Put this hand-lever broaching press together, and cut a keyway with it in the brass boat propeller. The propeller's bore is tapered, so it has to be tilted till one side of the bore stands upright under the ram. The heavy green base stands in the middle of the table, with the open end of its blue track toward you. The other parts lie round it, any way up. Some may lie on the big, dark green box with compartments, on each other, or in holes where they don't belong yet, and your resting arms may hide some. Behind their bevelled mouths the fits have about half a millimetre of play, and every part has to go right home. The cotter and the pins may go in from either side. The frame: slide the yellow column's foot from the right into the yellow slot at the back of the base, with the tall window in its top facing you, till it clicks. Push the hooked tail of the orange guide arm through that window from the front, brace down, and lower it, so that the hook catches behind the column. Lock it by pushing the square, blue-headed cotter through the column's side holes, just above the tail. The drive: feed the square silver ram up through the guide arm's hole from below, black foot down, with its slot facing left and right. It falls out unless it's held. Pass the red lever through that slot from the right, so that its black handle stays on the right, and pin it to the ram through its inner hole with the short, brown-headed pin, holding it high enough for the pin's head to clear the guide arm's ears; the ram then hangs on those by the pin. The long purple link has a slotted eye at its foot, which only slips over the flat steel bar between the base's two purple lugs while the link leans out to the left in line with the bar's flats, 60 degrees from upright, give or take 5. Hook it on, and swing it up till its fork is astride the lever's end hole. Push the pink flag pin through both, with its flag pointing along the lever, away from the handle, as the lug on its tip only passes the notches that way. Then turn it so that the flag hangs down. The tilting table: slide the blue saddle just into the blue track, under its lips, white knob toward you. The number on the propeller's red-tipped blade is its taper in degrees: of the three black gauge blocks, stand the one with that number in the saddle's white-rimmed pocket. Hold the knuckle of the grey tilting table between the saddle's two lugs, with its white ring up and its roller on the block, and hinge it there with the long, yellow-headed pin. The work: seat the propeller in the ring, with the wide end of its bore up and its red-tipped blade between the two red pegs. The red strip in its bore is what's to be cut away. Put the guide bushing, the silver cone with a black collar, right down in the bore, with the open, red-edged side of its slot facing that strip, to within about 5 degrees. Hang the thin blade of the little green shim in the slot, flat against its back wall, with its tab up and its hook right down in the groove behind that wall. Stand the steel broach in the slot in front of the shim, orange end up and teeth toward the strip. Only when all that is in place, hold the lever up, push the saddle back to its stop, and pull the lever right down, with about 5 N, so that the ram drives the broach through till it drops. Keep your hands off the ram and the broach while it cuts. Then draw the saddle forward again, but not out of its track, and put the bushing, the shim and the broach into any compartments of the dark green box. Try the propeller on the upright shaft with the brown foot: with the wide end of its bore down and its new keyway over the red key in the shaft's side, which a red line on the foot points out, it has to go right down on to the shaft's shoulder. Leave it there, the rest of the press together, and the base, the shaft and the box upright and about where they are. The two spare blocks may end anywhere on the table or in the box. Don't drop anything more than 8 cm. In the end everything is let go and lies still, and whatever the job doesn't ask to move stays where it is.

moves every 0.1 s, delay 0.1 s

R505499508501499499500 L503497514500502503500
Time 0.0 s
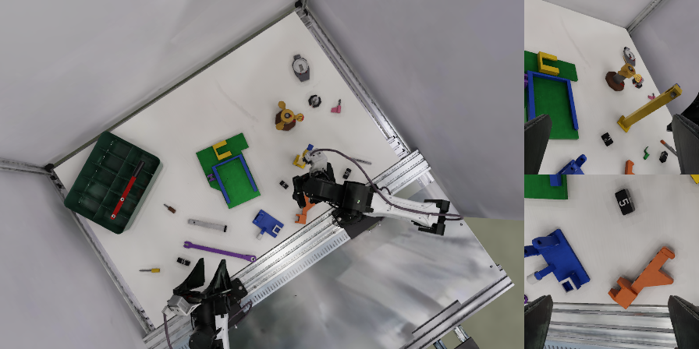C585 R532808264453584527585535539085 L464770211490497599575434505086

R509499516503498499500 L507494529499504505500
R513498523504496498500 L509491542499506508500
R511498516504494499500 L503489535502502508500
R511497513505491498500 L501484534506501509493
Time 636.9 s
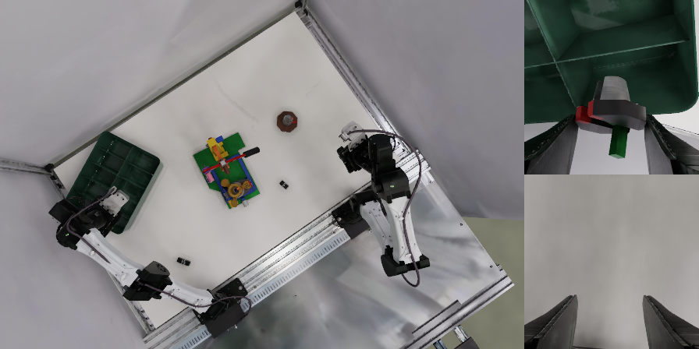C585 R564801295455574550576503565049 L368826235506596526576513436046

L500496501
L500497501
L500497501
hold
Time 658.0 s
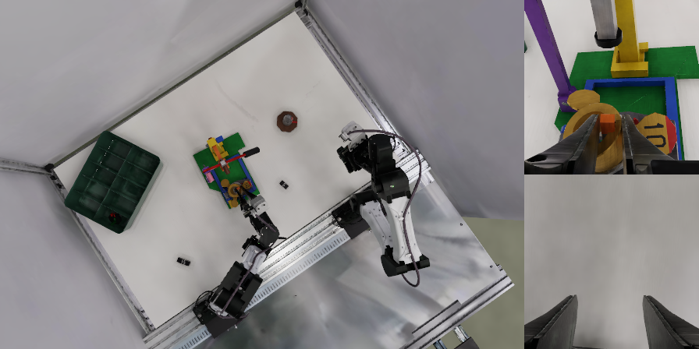C585 R564801295455574550576503565049 L480828266445501584583513554015

L498499499
L499499499
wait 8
L504496493500500500525
L509492487500500500525
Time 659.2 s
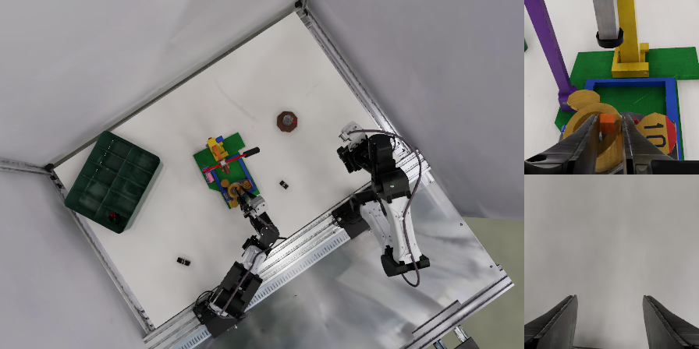C585 R564801295455574550576503565049 L480828265445500583583512555015

L508493488500500500523
L514497488498503501500
L515506490495505504500
L515508490494506504500
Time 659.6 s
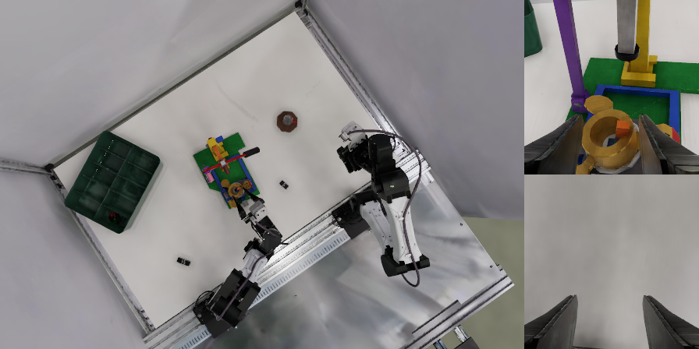C585 R564801295455574550576503565049 L480822262439498579579506561039

L514509494494507504500
L512509495494508504500
L512510496495508504500
L513511496495508504500
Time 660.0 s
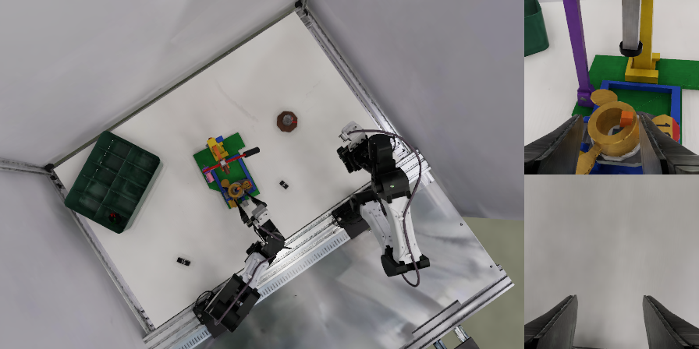C585 R564801295455574550576503565049 L481820259438498579578506562039

L515510496495508504500
L515508497495508504500
L514508498495508504500
L512510500495508504500
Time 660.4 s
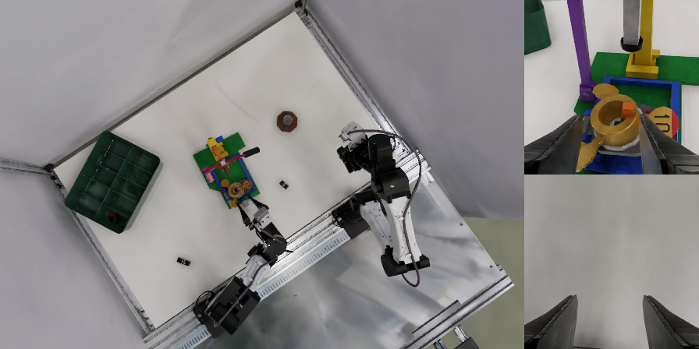C585 R564801295455574550576503565049 L483819257438498578578506562039

L510512502495508504500
L510513503495509504500
L510512503495509504500
L510512504495509504500
